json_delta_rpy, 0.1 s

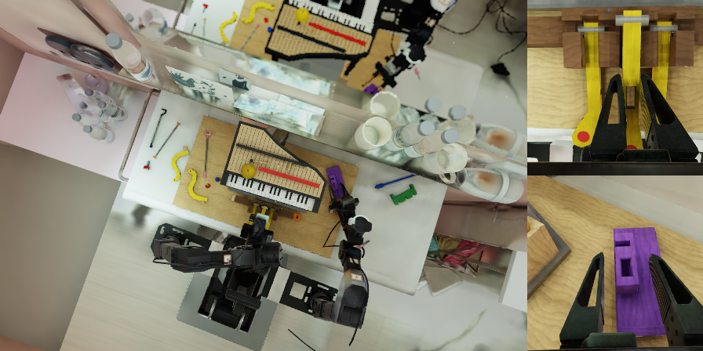R 448 -190 120, 76 55 -34, 59 -80 2, 35. L 237 21 120, 57 4 -82, 7 -100 0, 13. Camera 329 46 1296, 6 2 -100, 36 -93 0

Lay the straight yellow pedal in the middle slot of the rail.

{"left": {"position": {"x": 0.0, "y": -0.4, "z": -1.1}, "grip": 0.00}}
